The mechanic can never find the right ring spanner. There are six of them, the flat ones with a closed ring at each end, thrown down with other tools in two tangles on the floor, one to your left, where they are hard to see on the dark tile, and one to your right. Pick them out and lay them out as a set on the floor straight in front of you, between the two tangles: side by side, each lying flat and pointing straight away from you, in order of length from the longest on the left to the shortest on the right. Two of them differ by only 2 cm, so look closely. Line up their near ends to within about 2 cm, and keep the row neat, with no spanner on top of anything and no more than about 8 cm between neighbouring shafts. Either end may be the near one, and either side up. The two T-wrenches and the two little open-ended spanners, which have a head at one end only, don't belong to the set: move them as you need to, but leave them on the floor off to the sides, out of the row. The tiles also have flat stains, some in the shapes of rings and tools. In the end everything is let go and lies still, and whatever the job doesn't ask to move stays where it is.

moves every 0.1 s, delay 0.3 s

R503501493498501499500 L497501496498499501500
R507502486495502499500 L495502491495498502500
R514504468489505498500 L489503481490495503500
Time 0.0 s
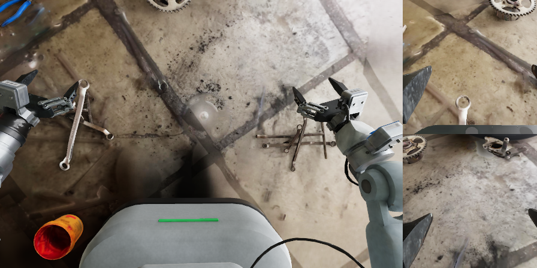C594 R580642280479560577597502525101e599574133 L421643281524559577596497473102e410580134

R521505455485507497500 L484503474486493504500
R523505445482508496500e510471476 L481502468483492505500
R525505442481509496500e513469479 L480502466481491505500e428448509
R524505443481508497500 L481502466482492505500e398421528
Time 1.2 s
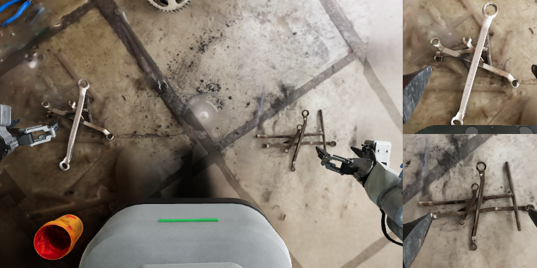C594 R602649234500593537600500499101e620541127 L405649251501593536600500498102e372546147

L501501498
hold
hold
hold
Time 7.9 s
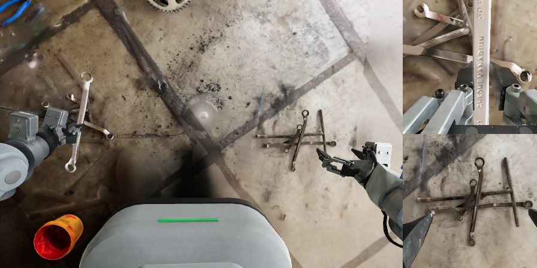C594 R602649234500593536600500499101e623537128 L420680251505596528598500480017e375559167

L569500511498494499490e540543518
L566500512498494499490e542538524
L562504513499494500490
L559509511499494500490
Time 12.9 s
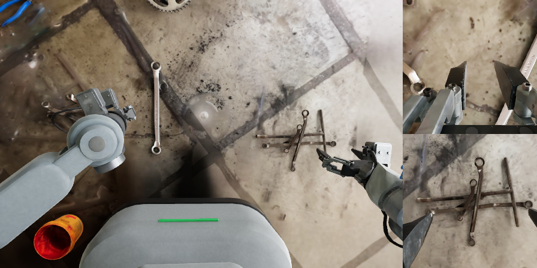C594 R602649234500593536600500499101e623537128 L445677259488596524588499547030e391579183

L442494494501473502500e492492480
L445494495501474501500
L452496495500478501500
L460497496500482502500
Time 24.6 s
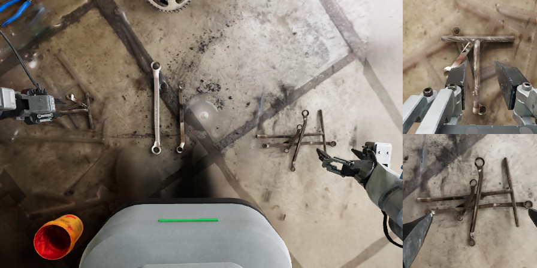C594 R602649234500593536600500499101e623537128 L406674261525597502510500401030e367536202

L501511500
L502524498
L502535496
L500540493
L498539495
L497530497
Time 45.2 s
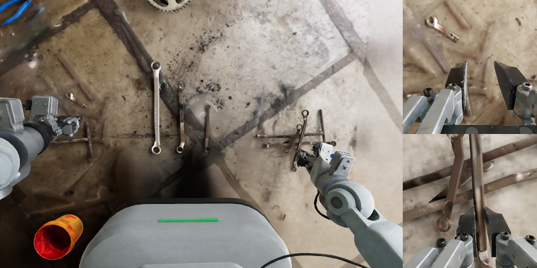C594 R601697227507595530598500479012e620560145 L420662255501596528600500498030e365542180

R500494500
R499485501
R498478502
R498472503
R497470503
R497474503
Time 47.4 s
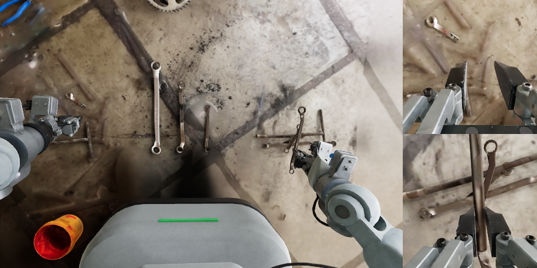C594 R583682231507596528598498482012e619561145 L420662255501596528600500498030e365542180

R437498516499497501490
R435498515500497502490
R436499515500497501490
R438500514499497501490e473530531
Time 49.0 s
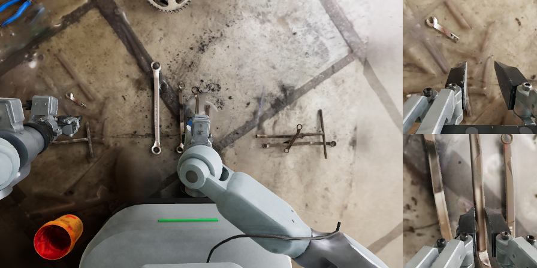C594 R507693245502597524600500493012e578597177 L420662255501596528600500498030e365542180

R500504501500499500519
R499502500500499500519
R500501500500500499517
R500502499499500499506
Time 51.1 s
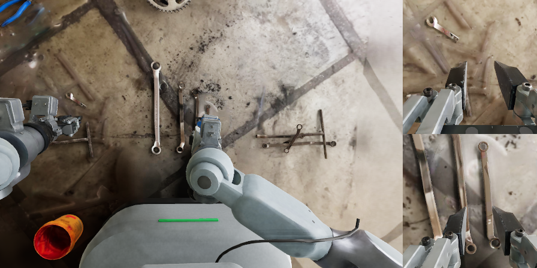C594 R523680244505597525599499486030e593590175 L420662255501596528600500498030e365542180

R564493491503510500500
R564493491503510500500e533467472
R565493491502509499500e530466473
R564494491502509499500
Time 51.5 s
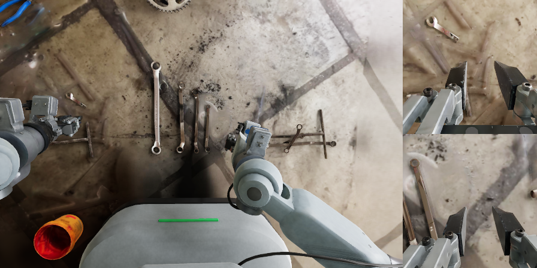C594 R545678241508596528597500474030e608580167 L420662255501596528600500498030e365542180

R566494492503510499500
R564494491503510499500
R561494492502509498500
R550495494502507498500
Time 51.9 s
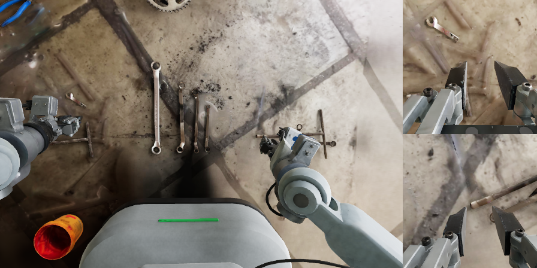C594 R572676239512595529592500461030e621565160 L420662255501596528600500498030e365542180

R542497495502505499500
R528499495501503499500
R520499497500503499500e502492494
R507499499e499499494
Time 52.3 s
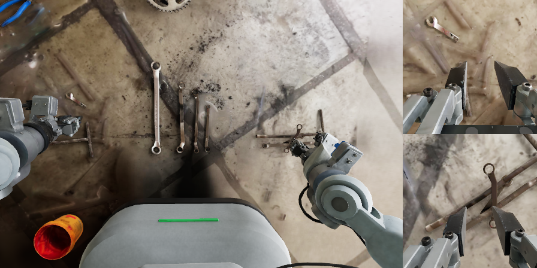C594 R593674236517594531588500452030e629552157 L420662255501596528600500498030e365542180

R503499500
hold
hold
hold
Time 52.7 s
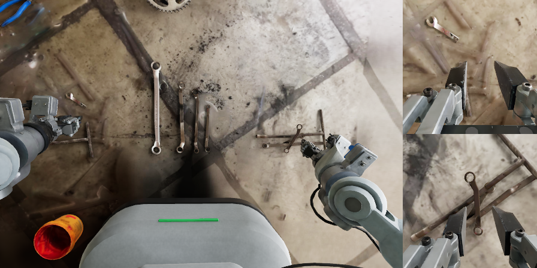C594 R597674236518594530586500450030e630550156 L420662255501596528600500498030e365542180

R499505499
R499510499
R499524497498500501500
R499534497497500501500
R500537497
R501536497498500500500
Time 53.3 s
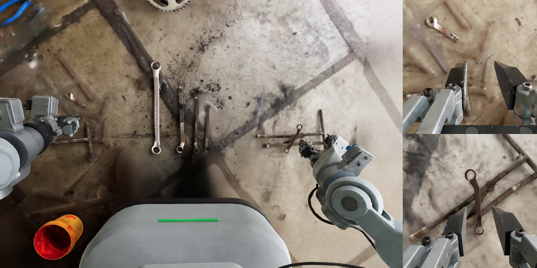C594 R596678236517594530587500450030e628553155 L420662255501596528600500498030e365542180

R502528498
R504521499
R503513500
R502508499
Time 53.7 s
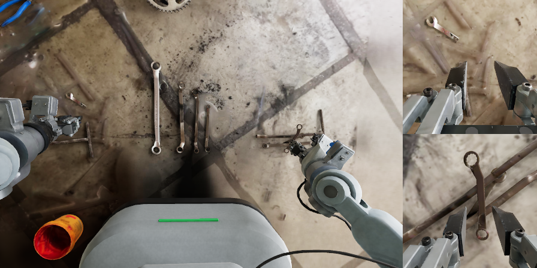C594 R595692234516595527587500450030e623561155 L420662255501596528600500498030e365542180

R502503501
hold
hold
hold
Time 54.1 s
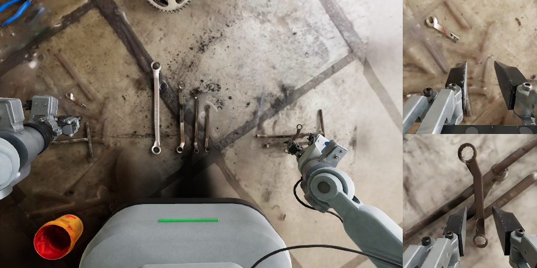C594 R595695234516595527586499450030e621564156 L420662255501596528600500498030e365542180

hold
R500501500
R500502500
R500502500
R500502500
R500503500
R500500500
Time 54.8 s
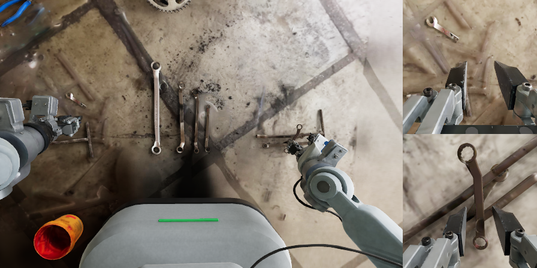C594 R595696235516595527587499450030e621565156 L420662255501596528600500498030e365542180

R500500500
hold
hold
R500500499500500500470
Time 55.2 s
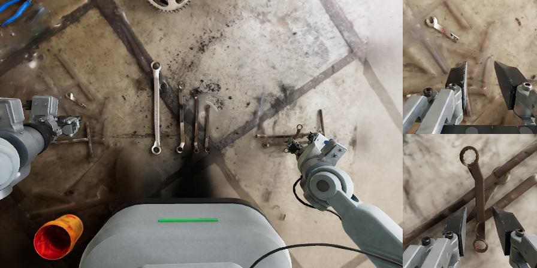C594 R596696235516595527587500450030e621565156 L420662255501596528600500498030e365542180

R500500499500500500470
R500500500500500500480
R500500500500500500492
R500500500500500500492
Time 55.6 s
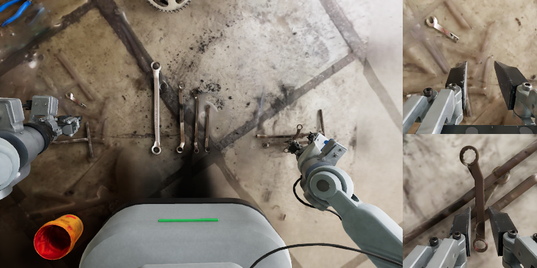C594 R595696235516595527587499450009e621565156 L420662255501596528600500498030e365542180

R500500500500500500492
R500497500
R500494500
R500486500
R499479502
R499473503
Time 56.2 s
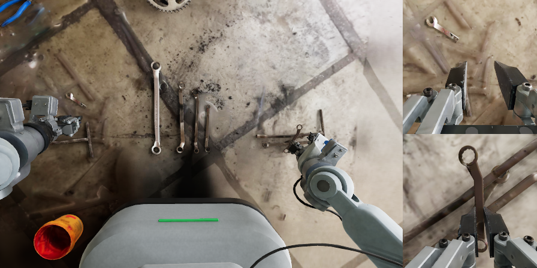C594 R596695235516595527587499450009e622563156 L420662255501596528600500498030e365542180

R498469503
R498474503
R497480503
R498490501
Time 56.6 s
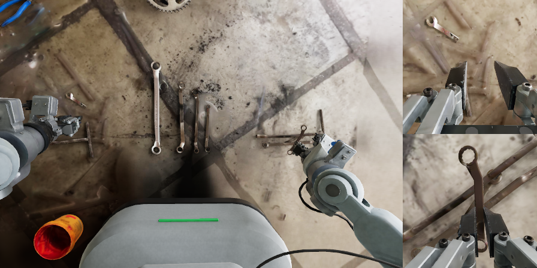C594 R596686234516595526587499450009e625559156 L420662255501596528600500498030e365542180

R499495502
R500498501
R500499501
hold
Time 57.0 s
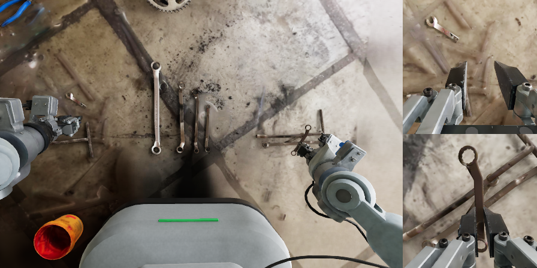C594 R595681235516595527587499450009e627555156 L420662255501596528600500498030e365542180

R500499502
hold
R492499501500498500492
R484499501500497500492
R464500501499493501492
R450500502499490501492
R437499503499488502492
R434499503498487502492
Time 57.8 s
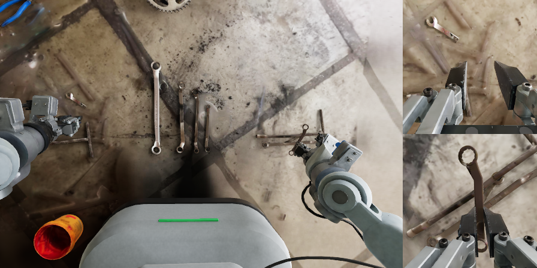C594 R590681235516595527589498454009e625558156 L420662255501596528600500498030e365542180

R432499504498487502492
R432499504498487502492e470535506
R433500503498487501492e468534507
R434500503498488501492
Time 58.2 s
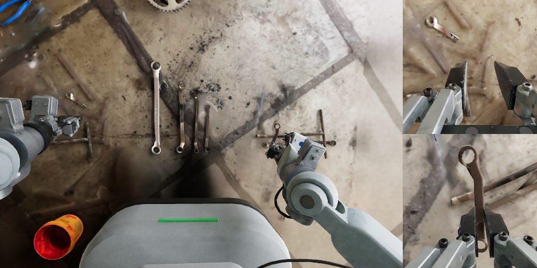C594 R561681235509596527596499473009e616571159 L420662255501596528600500498030e365542180

R442507503498489501492
R449515503499489500492
R471528500499493499492
R487537498499497500492
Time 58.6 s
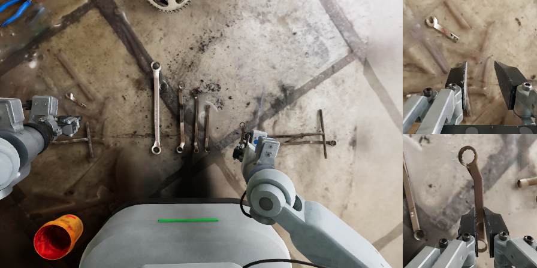C594 R538681236503597526599500487009e606581162 L420662255501596528600500498030e365542180

R502534498e496504513
R503526498e498503513
R503515500
R503510500
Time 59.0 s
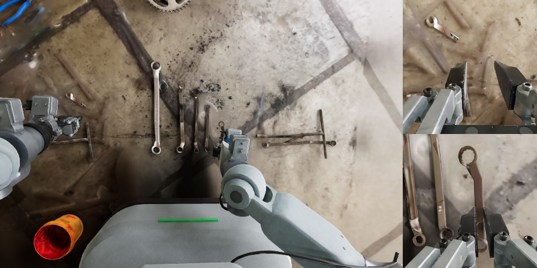C594 R530692236501597525600501493009e598587166 L420662255501596528600500498030e365542180

R501504500500500499522
R501502500500500499522
R500501500499500500519
R501501500499500500506
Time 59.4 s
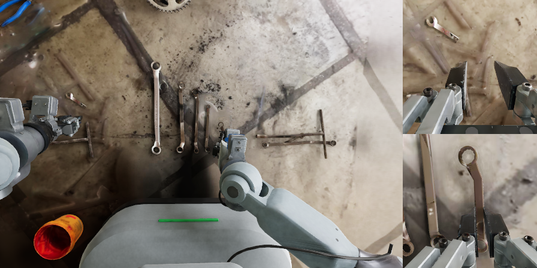C594 R530696236502597525600500494011e598588168 L420662255501596528600500498030e365542180

hold
R501501500
R501501500
hold
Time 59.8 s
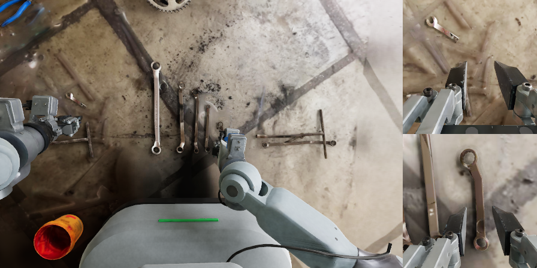C594 R530696236502597525600500493030e598588169 L420662255501596528600500498030e365542180

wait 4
R500493499
R500486499
R502468501501497500500
R505455501501495501500
R520458503501486501500
R533468504501477501500e557453519
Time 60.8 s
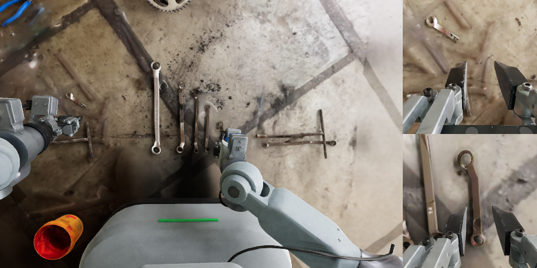C594 R532689235502597524600499496030e604583169 L420662255501596528600500498030e365542180

R544483504501474500500e558444526
R543490504502474500500
R544495500501474500500
R544496500500474499500
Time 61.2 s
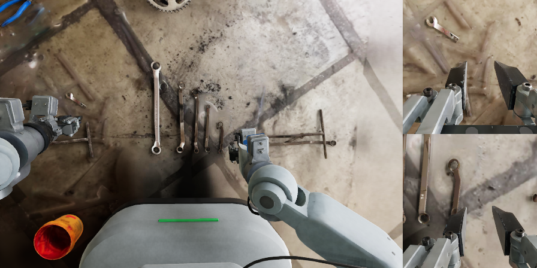C594 R544679237494597524598500522030e618571173 L420662255501596528600500498030e365542180

R547497501500474499500e525451516
R547498501500474499500e520454514
R550498502500474499500
R548498501500475499500
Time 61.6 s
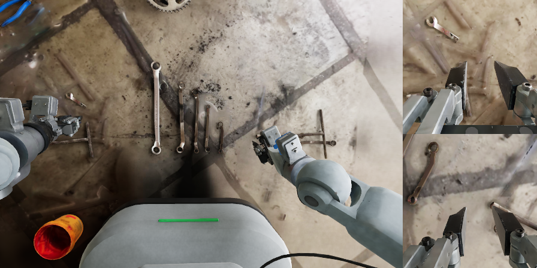C594 R560677237484596522582500557030e631551179 L420662255501596528600500498030e365542180

R550498502500475499500
R548498502500475500500
R549498503500475499500
R550498502500475499500
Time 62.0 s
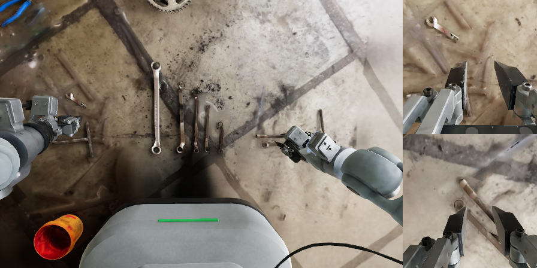C594 R580676238477596514550500587030e637536183 L420662255501596528600500498030e365542180

R547498502500476500500
R547498502500477499500
R539499502500482499500
R532499502501486500500
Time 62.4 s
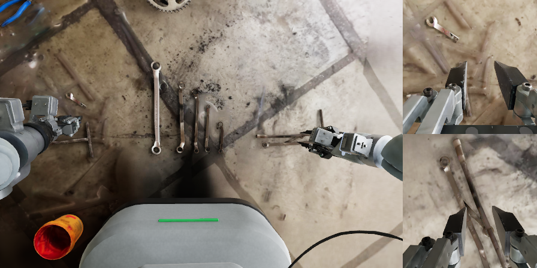C594 R598675239473596504515500599030e638532183 L420662255501596528600500498030e365542180

R520500501500490500500
R513500500500494499500
R504500500500497500500
hold
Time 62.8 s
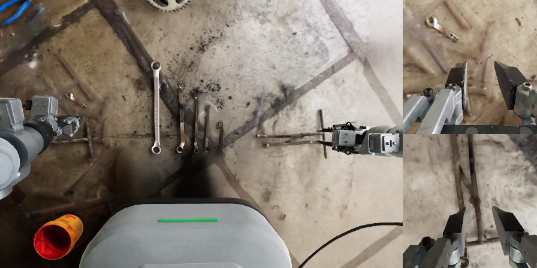C594 R609674240473596500497499600030e638531184 L420662255501596528600500498030e365542180

hold
hold
hold
hold
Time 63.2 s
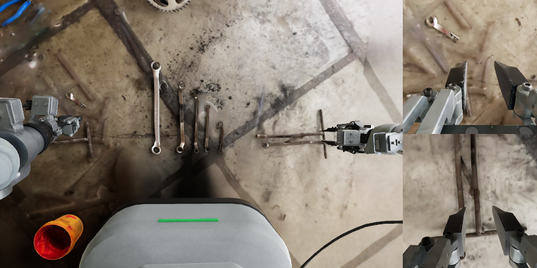C594 R610674241473596500495499600030e638532185 L420662255501596528600500498030e365542180

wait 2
R500505500
R500511501
R500524501
R501535500
R502538498
R505537498499500500500
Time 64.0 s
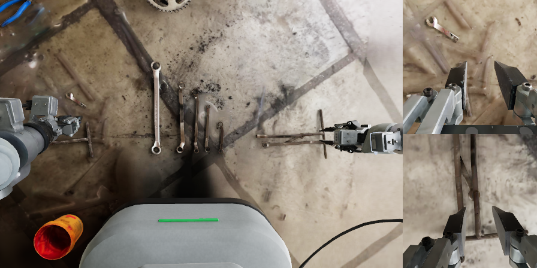C594 R610679241473596500494499600030e636536187 L420662255501596528600500498030e365542180

R505528499
R505521499
R505513499
R502509498
